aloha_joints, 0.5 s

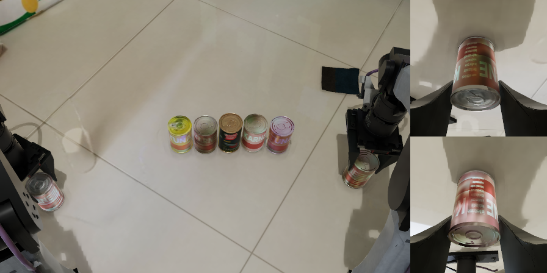R joints -14 108 82 -63 0 -7, 304 -310 63, 0 1 -100, -13 -99 -1, 53. L joints 31 99 71 -61 0 -30, 246 358 66, 1 0 -100, 87 -48 0, 53. Camera -102 21 806, 54 0 -84, 1 -100 0
[0.546, 1.729, 1.236, -1.068, 0.002, -0.520, 0.61, -0.247, 1.892, 1.427, -1.105, -0.007, -0.117, 0.61]

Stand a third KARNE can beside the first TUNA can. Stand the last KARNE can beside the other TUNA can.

[0.402, 1.741, 1.379, -1.226, 0.009, -0.739, 0.13, -0.242, 1.905, 1.561, -1.243, -0.007, 0.108, 0.14]
